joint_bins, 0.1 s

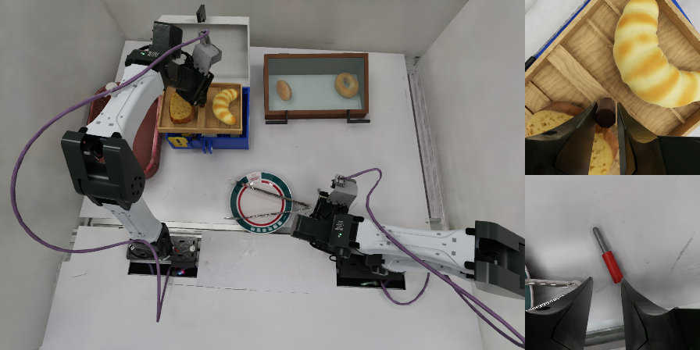R joints 77 69 30 -47 49 87, 140 -167 62, 73 -13 -67, -20 -98 -3, 30. L joints -7 106 93 -46 20 29, 433 216 165, 42 -38 -82, -65 -76 1, 18. Camera -26 25 839, 31 0 -95, 5 -100 2

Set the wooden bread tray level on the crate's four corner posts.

127 127 128 129 127 126 87 128 128 128 128 128 128 0
